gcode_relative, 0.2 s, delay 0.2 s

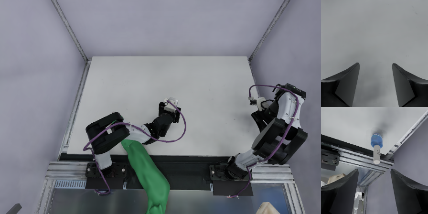R 174 -470 133, -7 -1 -100, 41 -91 -2, 58. L 311 -24 105, 92 -34 -19, -34 -94 0, 59. Camera -164 13 945, 50 3 -87, 2 -100 -2

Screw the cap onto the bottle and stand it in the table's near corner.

T1 G91 G1 X-0.3 Y0.8 Z0.1 A0.0 B0.0 C0.0 S58.2
T2 G91 G1 X0.0 Y0.0 Z0.0 A0.0 B0.0 C0.0 S59.7
